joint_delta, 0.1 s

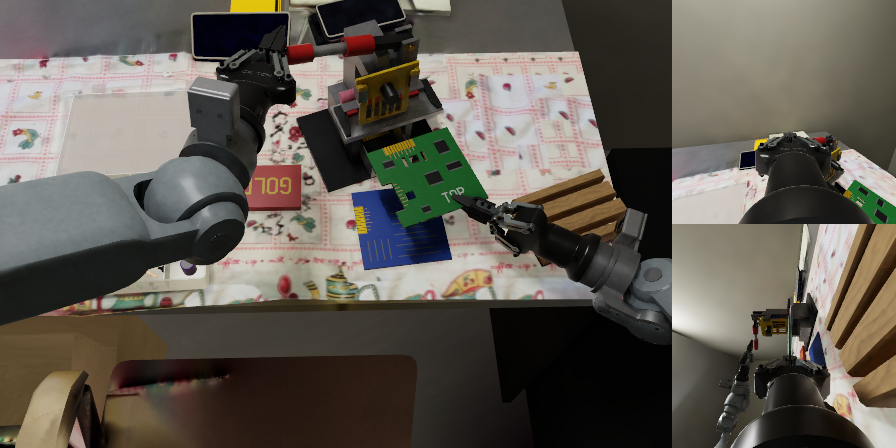R joints -32 38 -23 68 126 -40 -41, 561 -188 85, 54 84 1, 0 1 -100, 4. L joints 141 54 -92 -100 -99 -18 -43, 706 38 274, 94 -30 -18, -30 -95 0, 3. Camera 111 13 876, 47 -3 -88, -7 -100 0

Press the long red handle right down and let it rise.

R532508463481513504491496 L500500500500500500500501
